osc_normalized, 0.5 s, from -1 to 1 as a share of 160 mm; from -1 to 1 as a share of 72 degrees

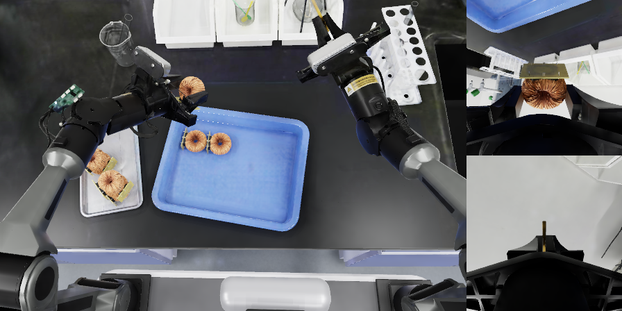R 461 -112 320, 93 36 5, -31 86 -41, 4. L 389 141 224, 59 -59 -55, 65 75 -12, 53. Camera 2 4 856, 36 7 -93, 2 -100 -7

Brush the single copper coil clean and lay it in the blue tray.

[-0.040, -0.370, 0.020, 0.242, 0.044, -0.118, 1.00, -0.058, -0.168, -0.242, 0.175, 0.046, -0.204, 0.72]
